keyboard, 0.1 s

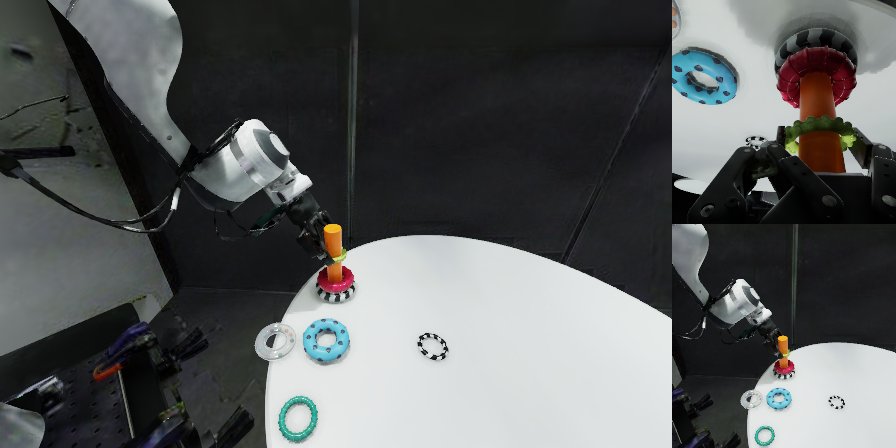R -9 356 502, 54 82 -18, 29 3 96, 65. Camera 473, -1 48 88, 100 1 0

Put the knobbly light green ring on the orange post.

> f7 x13
